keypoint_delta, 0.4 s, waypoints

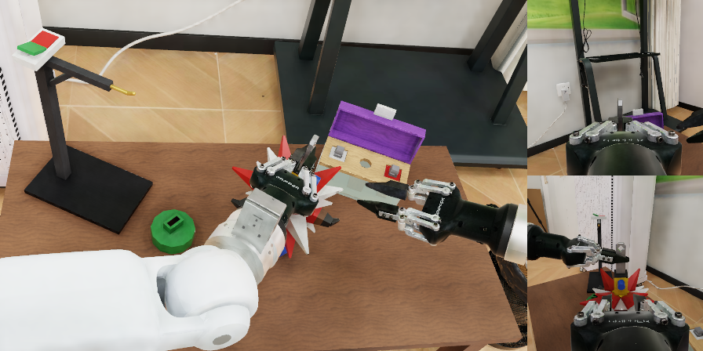R 252 618 461, -84 32 44, 46 -1 89, 32. L 165 596 514, 43 17 88, 89 6 -45, 7. Camera 1130, 13 79 60, 99 -16 0

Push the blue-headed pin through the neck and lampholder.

R501500500497500497501500505 L489498505497499502509502496
